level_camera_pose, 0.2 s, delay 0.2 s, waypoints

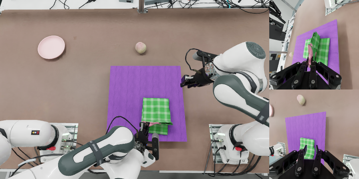R 244 767 275, -35 94 2, 94 35 -4, 40. L 52 861 89, 33 70 63, 6 65 -76, 12. Camera 1042, -2 95 32, 100 2 0
R561692319465594502594535496040 L513715272533570563506565424012

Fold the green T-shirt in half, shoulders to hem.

R561692319464593502593536496040 L513722273534564569506571430034
